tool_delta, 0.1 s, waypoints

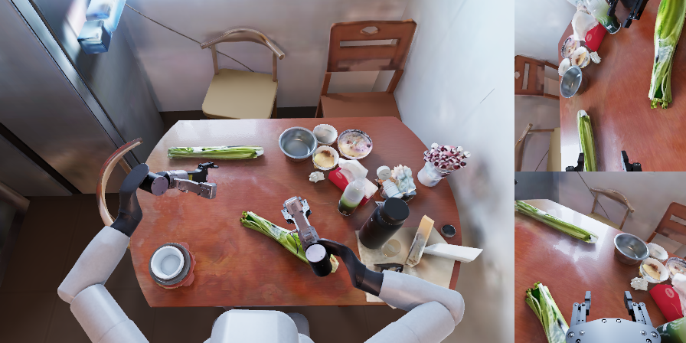R 105 1032 446, -21 43 88, 91 -24 34, 52. L -178 1005 548, 59 68 44, -15 63 -77, 58. Camera 1241, -2 87 49, 100 2 0

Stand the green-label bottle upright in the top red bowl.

R536533494480510515499 L467437454503496496499
